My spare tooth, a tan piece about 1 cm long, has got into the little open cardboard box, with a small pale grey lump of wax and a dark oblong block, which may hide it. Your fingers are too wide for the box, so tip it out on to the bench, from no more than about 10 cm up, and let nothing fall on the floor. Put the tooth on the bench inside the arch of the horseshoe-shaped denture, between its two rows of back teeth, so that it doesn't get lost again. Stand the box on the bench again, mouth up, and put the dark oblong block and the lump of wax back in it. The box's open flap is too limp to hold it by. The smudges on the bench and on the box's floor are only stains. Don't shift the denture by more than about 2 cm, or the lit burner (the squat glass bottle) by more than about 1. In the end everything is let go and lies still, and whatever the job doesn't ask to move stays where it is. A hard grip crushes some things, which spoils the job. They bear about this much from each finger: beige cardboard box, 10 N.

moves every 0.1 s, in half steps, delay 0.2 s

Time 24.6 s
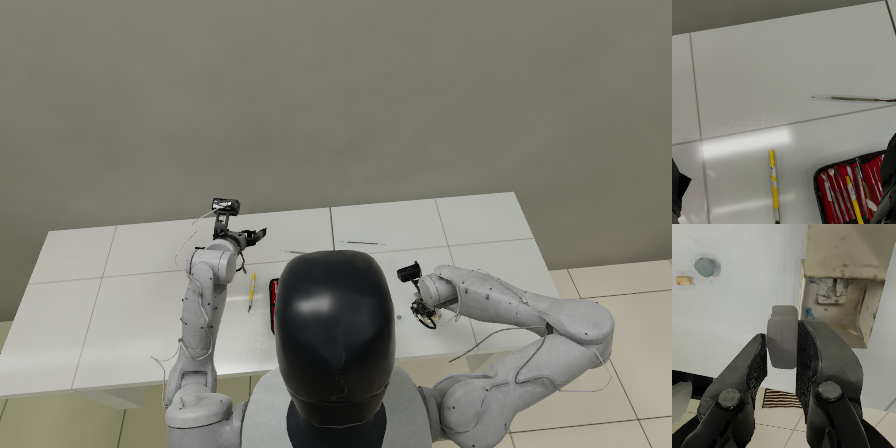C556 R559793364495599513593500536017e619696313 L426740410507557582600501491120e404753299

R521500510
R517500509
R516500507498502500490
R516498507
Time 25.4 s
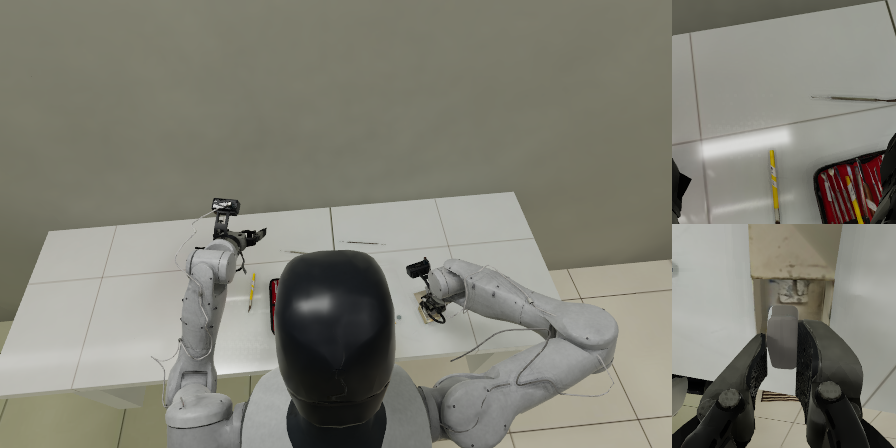C556 R567794367496599511594500535017e620697311 L426740410507557582600501491120e404753299

R500498502
hold
hold
hold
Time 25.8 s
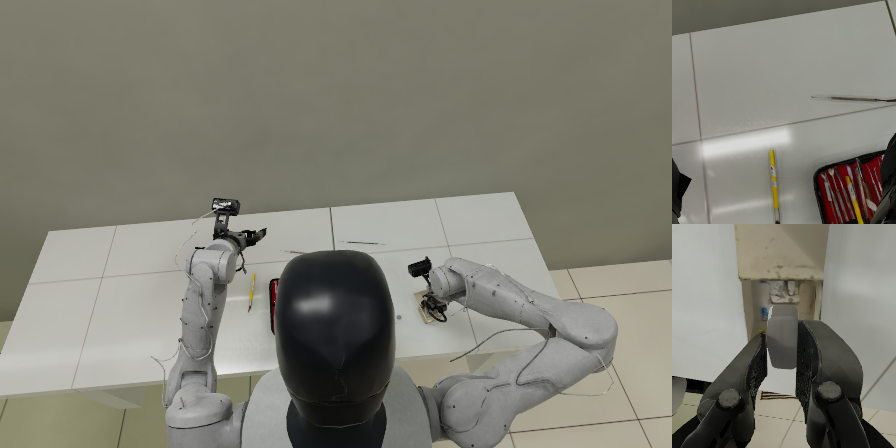C556 R568794367497599510594499534017e620697311 L426740410507557582600501491120e404753299

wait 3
R498508502
R498516502
R500520500
R502520498
R502518498
R502518498
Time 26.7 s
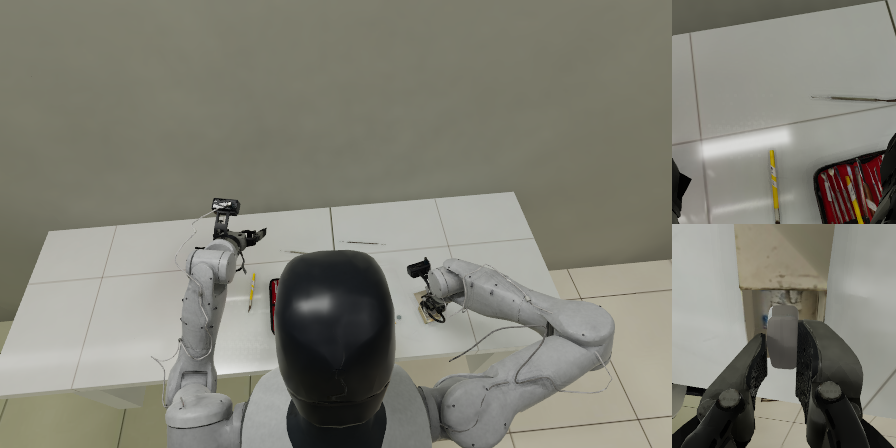C556 R567797368497599510594499534017e619697312 L426740410507557582600501491120e404753299

R500516500
R500514498
R500508498
R502504498
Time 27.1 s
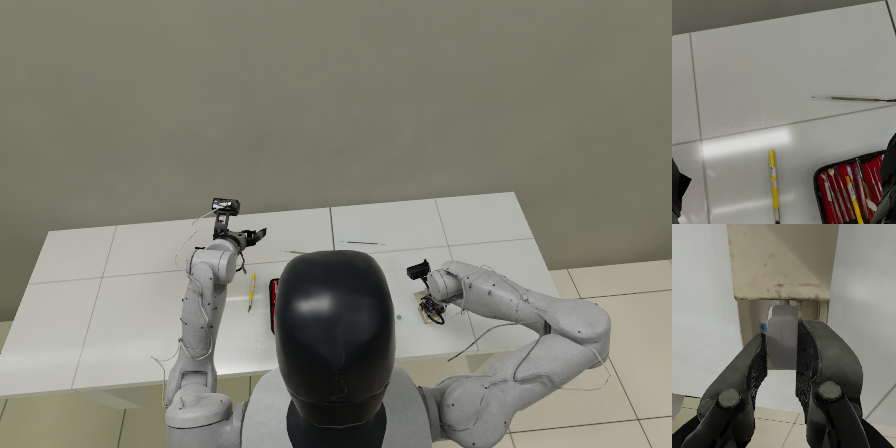C556 R567799368497599510594499534017e618698313 L426740410507557582600501491120e404753299

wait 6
R500502500502500500514
R500502500502500500508
R500500498500500500505
hold
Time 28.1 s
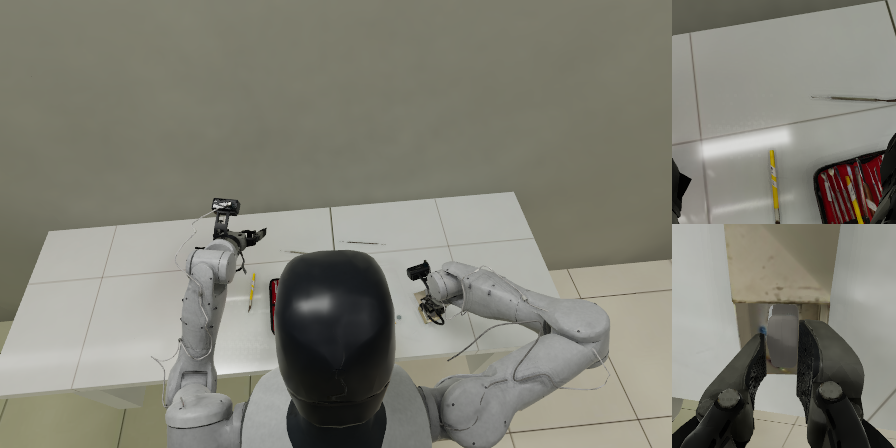C556 R568800368497599511594499534021e618698314 L426740410507557582600501491120e404753299

hold
hold
R492478499500504500500
R484456499500510500500
R466462500500522502500
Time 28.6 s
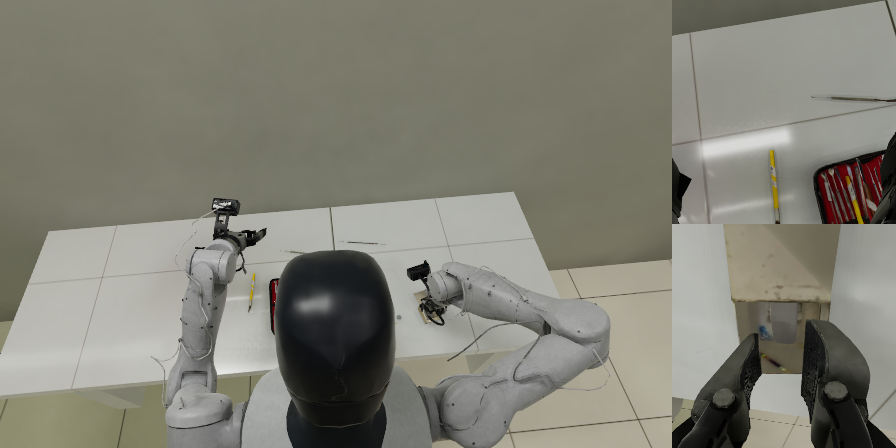C556 R568800367497599510594499533024e618698314 L426740410507557582600501491120e404753299

R456482497500530502500
R452498493498532500500
R453504489498532500500
R451506490498532500500
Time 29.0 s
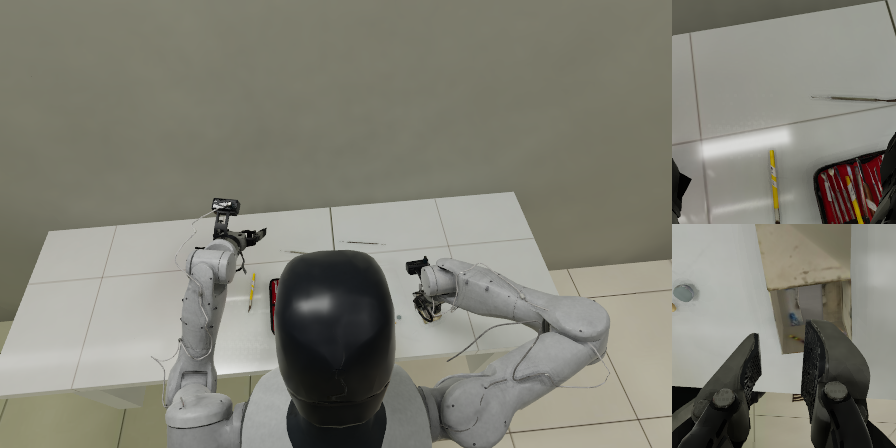C556 R562794367499599510599500515024e617697316 L426740410507557582600501491120e404753299

R451506488496532502500
R455504491498528502500
R468504496500524498500e452438549
R480500501500520496500e457450539
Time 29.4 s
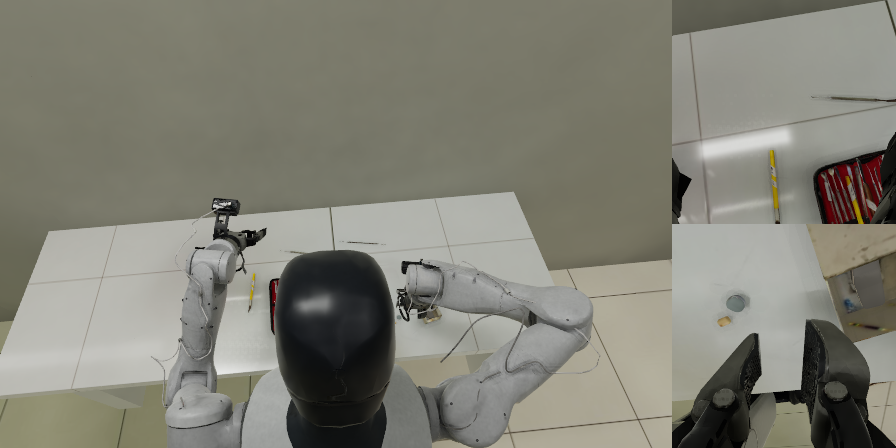C556 R552795364500600508599501490024e612698322 L426740410507557582600501491120e404753299

R490498501500510498500
R490500501500508498500
R488500499500510498500e483490515
R484500499500510500500
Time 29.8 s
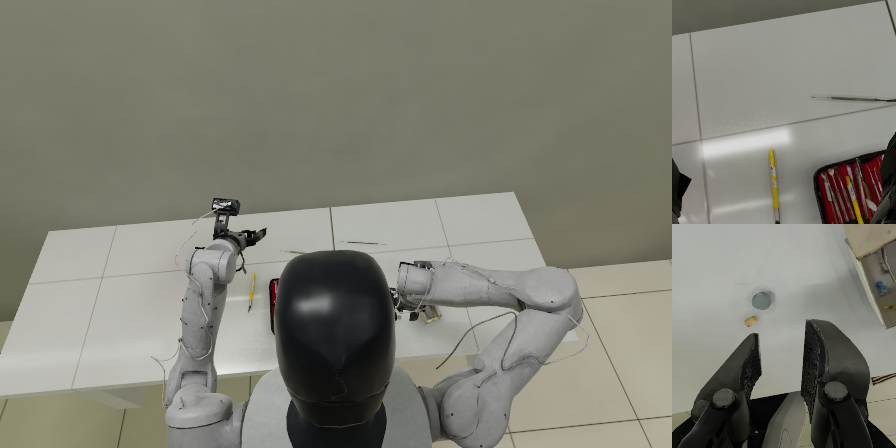C556 R547796364502600508597500477024e606690329 L426740410507557582600501491120e404753299

R486500499500510500500
R486502497498510500500e481488515
R486502499500510500500e477484516
R494500504502506498500
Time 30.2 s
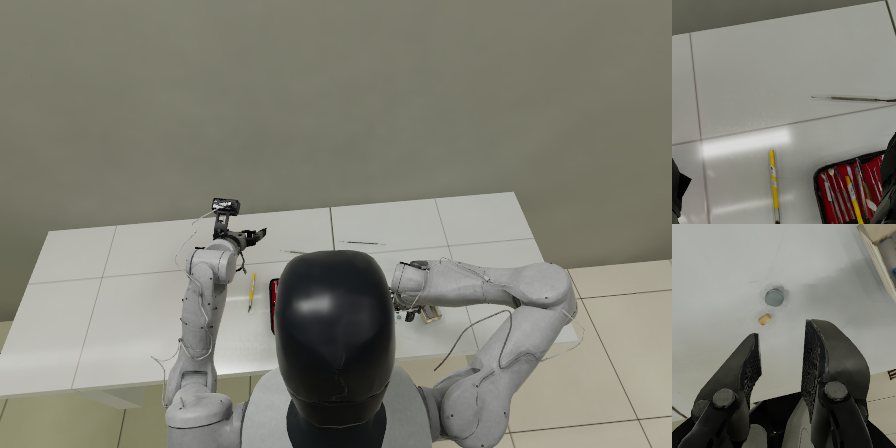C556 R544796363502600507595500469024e603689331 L426740410507557582600501491120e404753299

hold
Re494492504
Re494492504
hold
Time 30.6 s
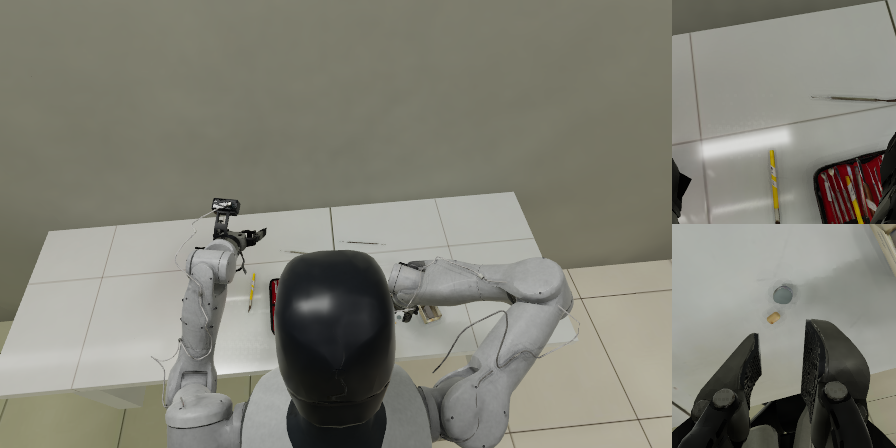C556 R543796363503600507594500466024e601688333 L426740410507557582600501491120e404753299

hold
hold
R500518502
R500532504
R502528500e475490516
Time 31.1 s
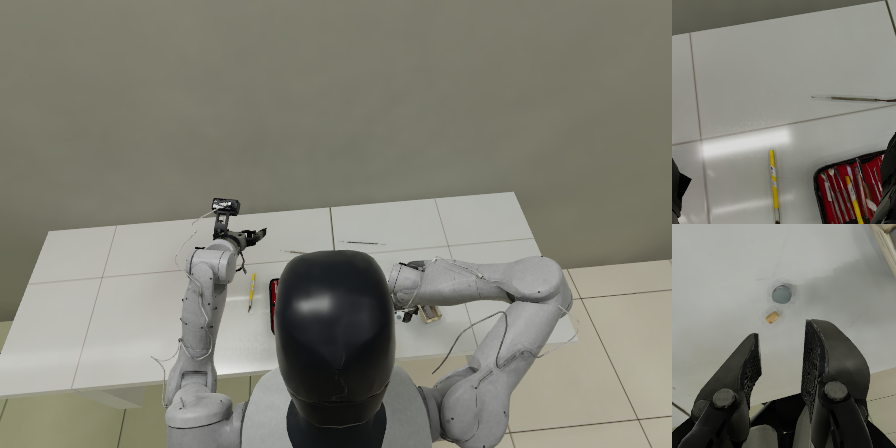C556 R543797363503600507594500466024e600687334 L426740410507557582600501491120e404753299

R502524502e469482518
R506522506
R506522502
R502520500e473488514
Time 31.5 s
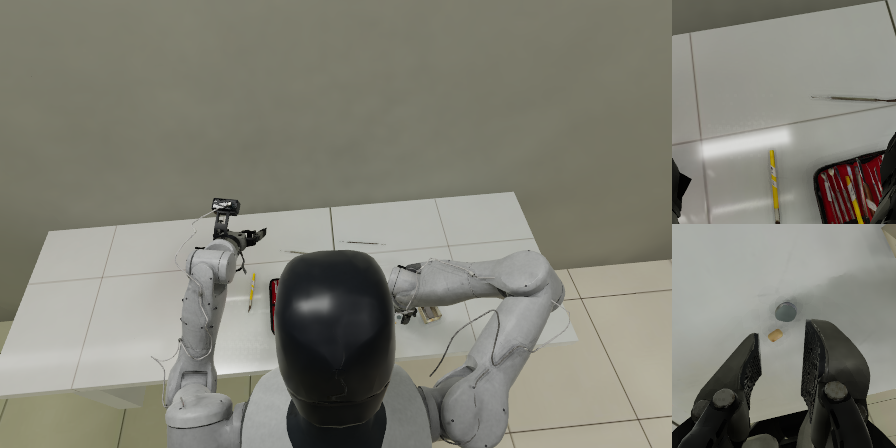C556 R543802364503600507594500466024e595686337 L426740410507557582600501491120e404753299

R500516502e467482516
R504512504
R504514502
R502516500
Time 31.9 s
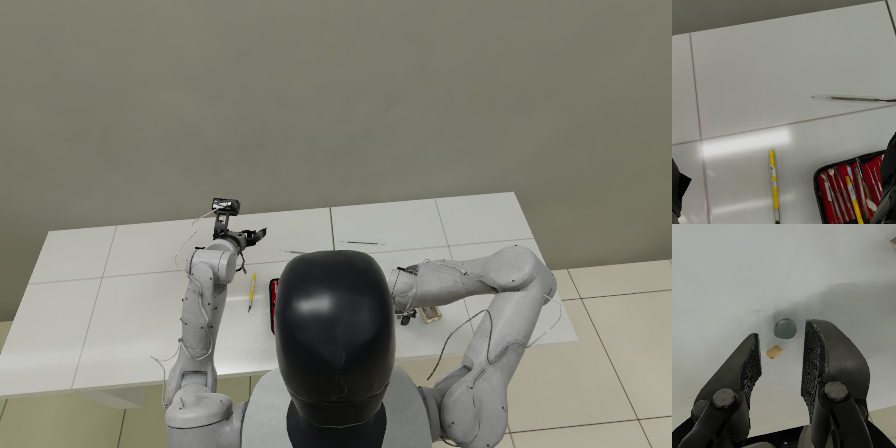C556 R543806364503600507594500466024e591685339 L426740410507557582600501491120e404753299

R502512500e477490510
R500506500e479486509
hold
hold
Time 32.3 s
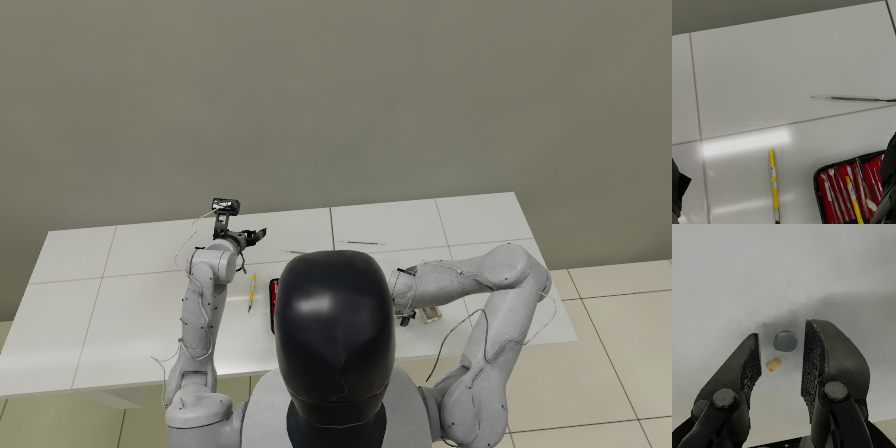C556 R543808364503600507594500466024e589685340 L426740410507557582600501491120e404753299

hold
R502500500500500500475
R502500500500500500475
R500500500500500500488
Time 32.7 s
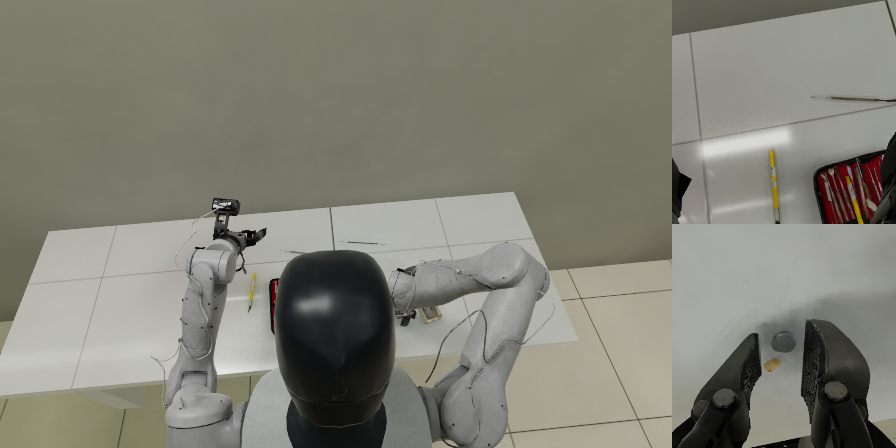C556 R543808364503600507594499466018e588684341 L426740410507557582600501491120e404753299

R500500500500500500488
R500500500500500500488
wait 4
R502474500500496500490
R506450500498492500490
R520432505500478500490
R533428508500468500490
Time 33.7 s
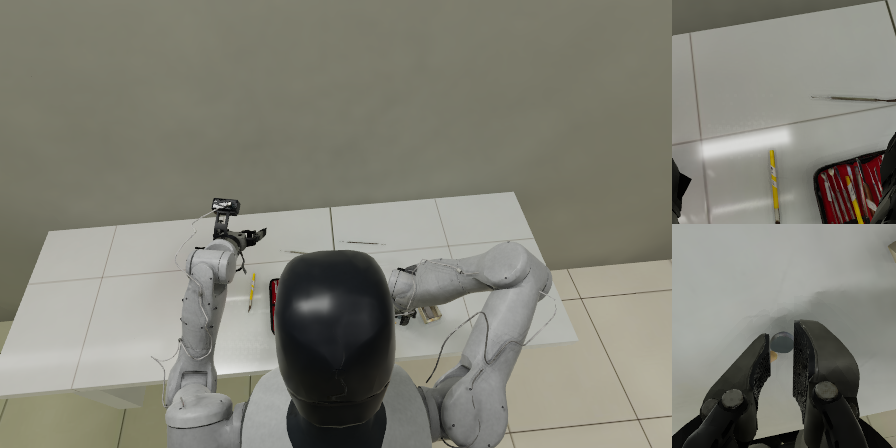C556 R544805364503600506595499467013e589681339 L426740410507557582600501491120e404753299

R542452507500466500490e506442466
R545478509500466500490e502460476
R552496504498466498490
R554500506498466498490
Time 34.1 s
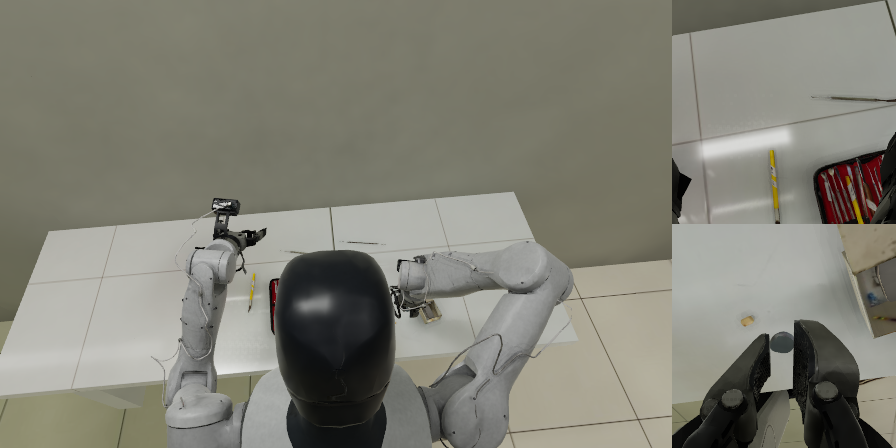C556 R550794365501600506599500490013e591671333 L426740410507557582600501491120e404753299

R552502506498470498490
R544502505500474498490
R534502504500480500490
R520500501498490500490
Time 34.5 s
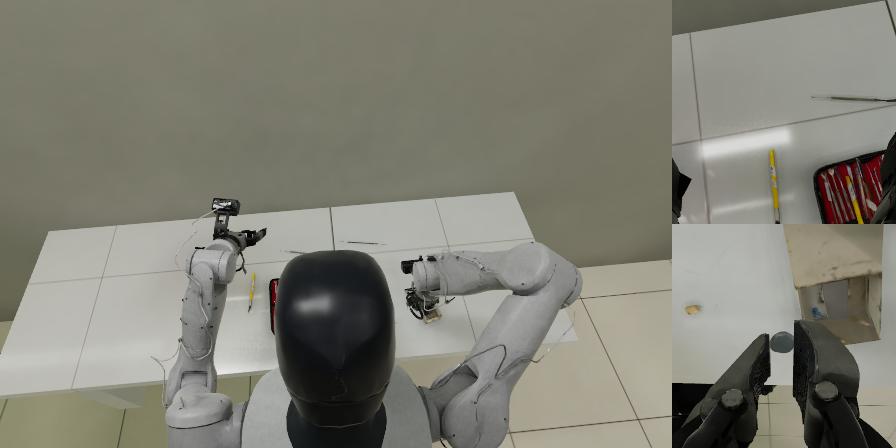C556 R559794366500600505599499514013e592667331 L426740410507557582600501491120e404753299

R518500503498492498490
R518500503500488500490
R518500503500488500490e510502495
R518502501500490500490
